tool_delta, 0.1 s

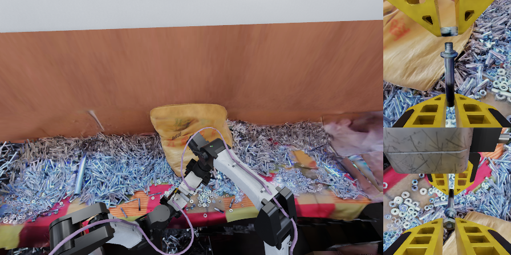R 0 703 358, -38 92 -4, -81 -31 50, 12. L -38 766 346, 46 21 86, 77 38 -51, 8. Camera 1189, 1 73 69, 100 -1 0

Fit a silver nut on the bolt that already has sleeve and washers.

R499500505499500500488 L500500500500500500492
